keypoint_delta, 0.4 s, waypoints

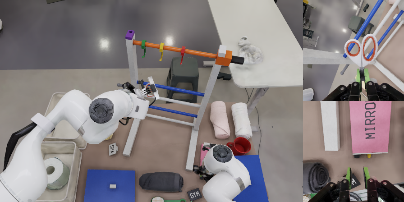R 253 1135 317, 1 100 7, 99 0 -17, 28. L -54 777 533, 25 72 64, 46 49 -74, 9. Camera 1233, 0 84 55, 100 0 0

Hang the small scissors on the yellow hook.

R500500500495500501504500499 L555434516493462544487476521
